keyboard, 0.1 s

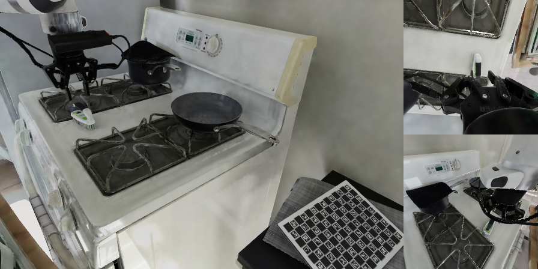R -346 303 689, 0 100 0, -70 0 -71, 48. Camera 403, 2 53 85, 100 -4 0

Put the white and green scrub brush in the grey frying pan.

> f4 q1
